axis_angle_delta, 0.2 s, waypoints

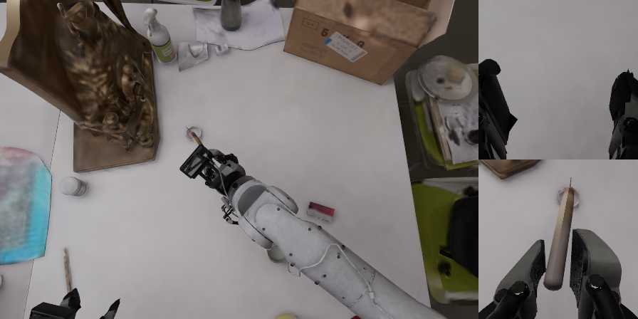R 642 167 236, 63 53 -57, 72 -67 17, 19. L 329 418 242, 75 -16 -64, -22 -98 0, 80. Camera 461 99 940, 25 -1 -97, -3 -100 0

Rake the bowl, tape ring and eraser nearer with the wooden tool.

right position: 0.7 0.3 -2.5; rotation: -0.62 0.79 0.04 1.1; gripper: 0.0
left position: 0.0 0.0 0.0; gripper: 8.0
